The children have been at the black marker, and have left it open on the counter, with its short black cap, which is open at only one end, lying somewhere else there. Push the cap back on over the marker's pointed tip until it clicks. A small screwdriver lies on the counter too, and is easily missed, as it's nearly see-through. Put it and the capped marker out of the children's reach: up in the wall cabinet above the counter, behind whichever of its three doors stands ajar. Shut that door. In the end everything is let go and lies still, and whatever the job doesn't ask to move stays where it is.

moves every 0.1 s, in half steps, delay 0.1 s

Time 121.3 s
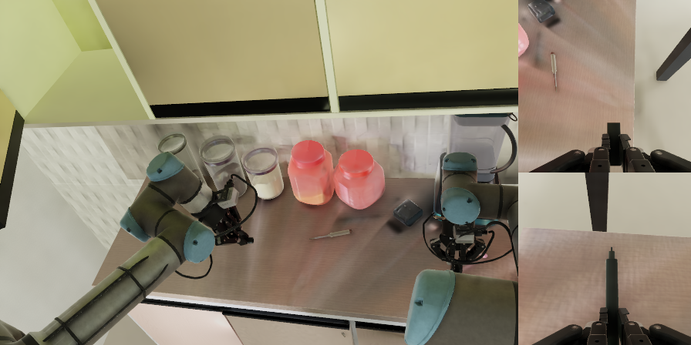C545 R567783404494593464401500515014 L436735417534594495486500401014

R500492502
R500496502
hold
hold
hold
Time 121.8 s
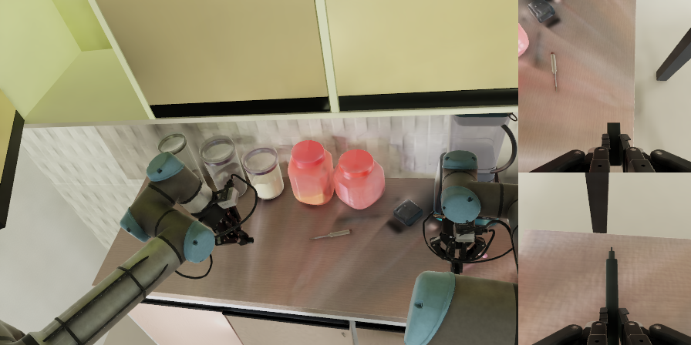C545 R567781404494593465401500515014 L436735417534594495486500401014

hold
R498502502
R492500503500504498490
R483496508501510496490
R470490514503516496490
R456486520505524493490
R441478526509530491490
R427470531511538491490
R416464535513544490490
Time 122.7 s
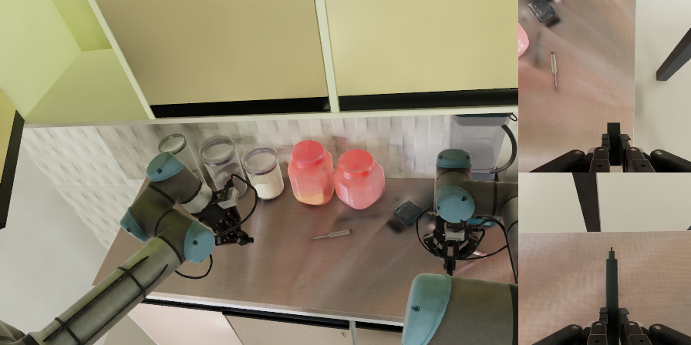C545 R563780406494594467403502525014 L436735417534594495486500401014

R404460538513548490490
R392454538513554490490
R382450539513558492490
R372444538513562494490
R363440535513566494490
